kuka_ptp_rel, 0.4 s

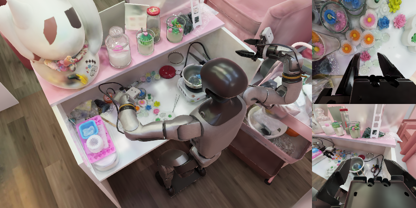R joints 40 -62 -106 -23 82 74 49, 165 -280 331, 88 36 -31, 36 -93 -5, 82. L joints -65 71 -65 9 -27 39 -63, 305 209 52, 10 -28 -95, -92 -39 2, 40. Camera -235 423 1005, 45 -30 -84, -55 -84 1

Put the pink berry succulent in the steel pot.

L: PTP_REL {A1 0.51, A2 0.20, A3 -0.37, A4 1.97, A5 0.51, A6 -1.32, A7 -0.30}
L: GRIP(41.1)
